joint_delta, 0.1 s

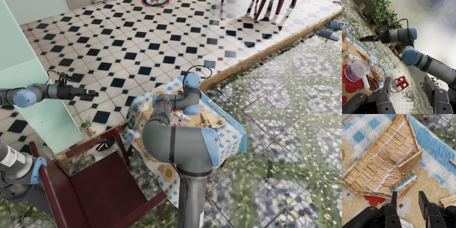R joints -70 -128 -82 -34 91 3, 803 -223 115, 41 17 -89, 30 -95 -5, 33. L joints -66 -82 -133 -85 2 62, 477 159 303, 39 -92 -2, -49 -23 84, 50. Camera -53 -496 1087, 57 26 -78, 42 -91 0

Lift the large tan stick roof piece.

R545458627327372736501 L411376508495360558500
